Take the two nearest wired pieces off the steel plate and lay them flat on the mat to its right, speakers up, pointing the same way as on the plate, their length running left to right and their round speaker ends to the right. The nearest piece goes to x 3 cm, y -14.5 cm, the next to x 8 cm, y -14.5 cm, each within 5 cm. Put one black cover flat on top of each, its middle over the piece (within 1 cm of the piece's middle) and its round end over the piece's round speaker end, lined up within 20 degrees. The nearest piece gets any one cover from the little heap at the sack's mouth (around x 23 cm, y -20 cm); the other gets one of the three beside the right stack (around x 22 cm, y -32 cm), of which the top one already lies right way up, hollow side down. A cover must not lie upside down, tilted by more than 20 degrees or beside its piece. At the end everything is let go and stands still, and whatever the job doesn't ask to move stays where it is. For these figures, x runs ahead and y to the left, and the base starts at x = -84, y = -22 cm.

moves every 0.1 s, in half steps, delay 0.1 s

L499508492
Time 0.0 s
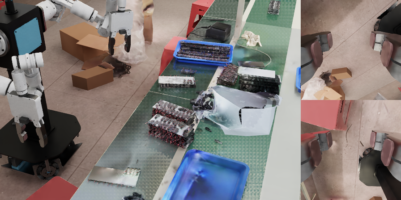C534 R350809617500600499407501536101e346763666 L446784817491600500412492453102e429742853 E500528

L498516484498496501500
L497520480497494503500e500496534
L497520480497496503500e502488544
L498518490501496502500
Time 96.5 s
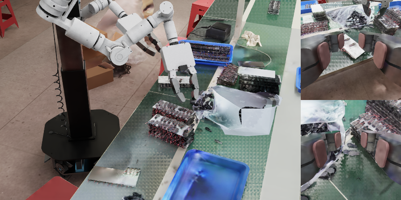C534 R545760640524574437406502467057e454707668 L508740730566546441432504427047e381731842 E500528

hold
hold
hold
hold
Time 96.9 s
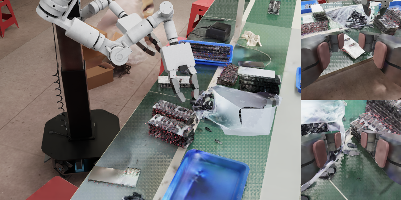C534 R545760640524574437406502467057e454707668 L508740730566546441432504427047e381731842 E500528

hold
hold
hold
hold
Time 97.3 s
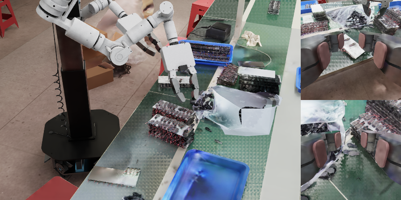C534 R545760640524574437406502467057e454707668 L508740730566546441432504427047e381731842 E500528

hold
hold
hold
hold
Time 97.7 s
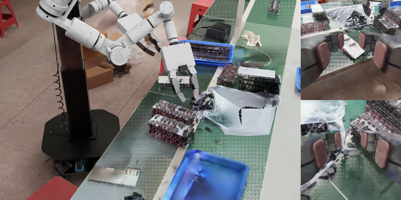C534 R545760640524574437406502467057e454707668 L508740730566546441432504427047e381731842 E500528

hold
hold
hold
hold
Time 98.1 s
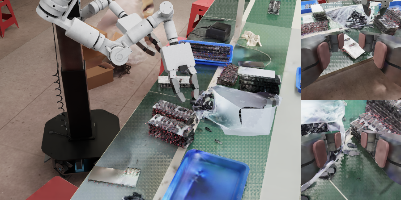C534 R545760640524574437406502467057e454707668 L508740730566546441432504427047e381731842 E500528

hold
hold
hold
hold
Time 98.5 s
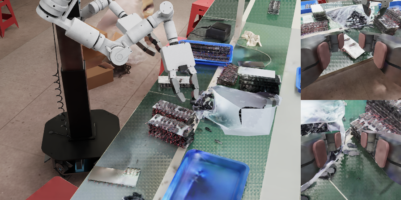C534 R545760640524574437406502467057e454707668 L508740730566546441432504427047e381731842 E500528

hold
hold
hold
hold
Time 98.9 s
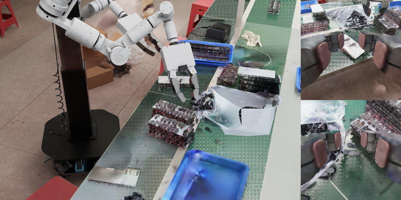C534 R545760640524574437406502467057e454707668 L508740730566546441432504427046e381731842 E500528

hold
hold
hold
hold
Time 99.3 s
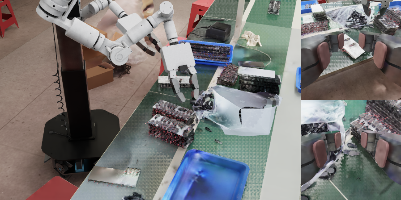C534 R545760640524574437406502467057e454707668 L508740730566546441432504427046e381731842 E500528

hold
hold
hold
hold
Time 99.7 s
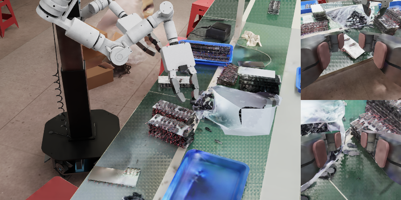C534 R545760640524574437406502467057e454707668 L508740730566546441432504427046e381731842 E500528

hold
hold
hold
hold
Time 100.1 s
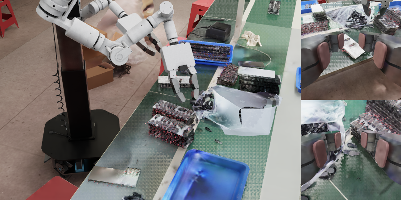C534 R545760640524574437406502467057e454707668 L508740730566546441432504427047e381731842 E500528

hold
hold
hold
hold
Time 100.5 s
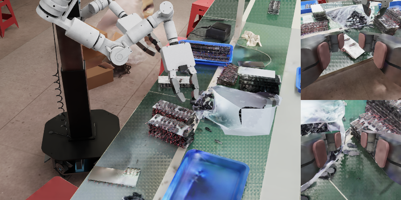C534 R545760640524574437406502467057e454707668 L508740730566546441432504427045e381731842 E500528

hold
hold
hold
hold
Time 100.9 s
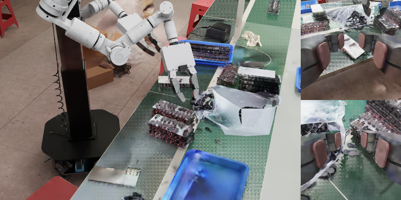C534 R545760640524574437406502467057e454707668 L508740730566546441432504427046e381731842 E500528

hold
hold
hold
hold
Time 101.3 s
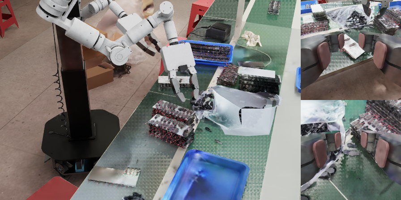C534 R545760640524574437406502467057e454707668 L508740730566546441432504427045e381731842 E500528

hold
hold
hold
hold
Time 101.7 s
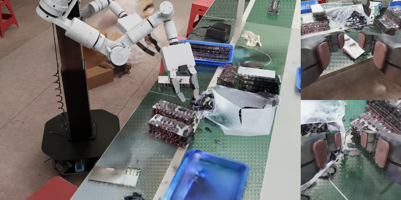C534 R545760640524574437406502467057e454707668 L508740730566546441432504427045e381731842 E500528

hold
hold
hold
hold
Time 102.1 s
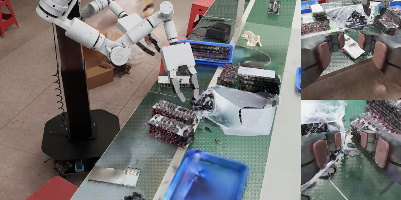C534 R545760640524574437406502467057e454707668 L508740730566546441432504427044e381731842 E500528

hold
hold
hold
hold
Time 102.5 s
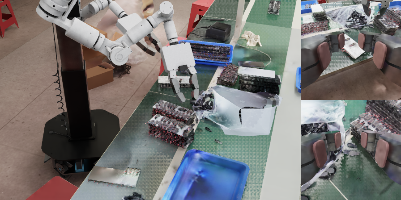C534 R545760640524574437406502467057e454707668 L508740730566546441432504427045e381731842 E500528

hold
hold
hold
hold
